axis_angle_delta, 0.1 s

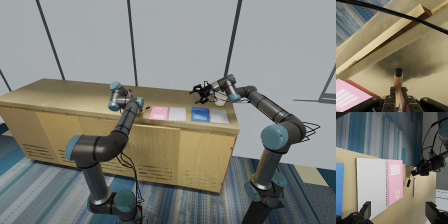R 509 -30 157, 22 82 -53, 14 51 85, 88. L 589 365 44, 33 -48 -82, 82 57 0, 12. Camera -566 325 719, 84 -13 -52, -15 -99 1

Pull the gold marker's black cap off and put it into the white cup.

right position: 0.0 0.0 0.1; rotation: 0.86 -0.24 0.45 0.1
left position: 0.0 -11.0 2.0; rotation: -0.49 -0.09 -0.87 17.7; gripper: 0.0
